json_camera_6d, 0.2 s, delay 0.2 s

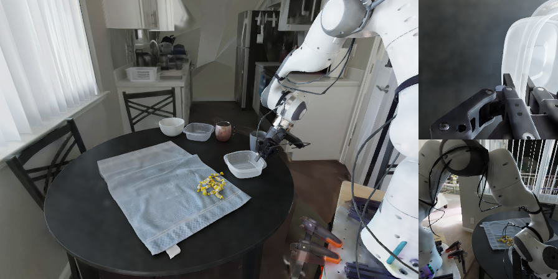R 228 94 1040, -51 83 23, -81 -38 -44, 15. Camera 567, 0 -91 -42
{"arm": {"position": [0.228, 0.094, 1.040], "rotation": [0.281, 0.407, -0.869, -0.815, -0.377, -0.440], "gripper": 0.015}}

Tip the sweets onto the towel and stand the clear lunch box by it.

{"arm": {"position": [0.228, 0.094, 1.040], "rotation": [0.276, 0.406, -0.871, -0.814, -0.383, -0.436], "gripper": 0.005}}
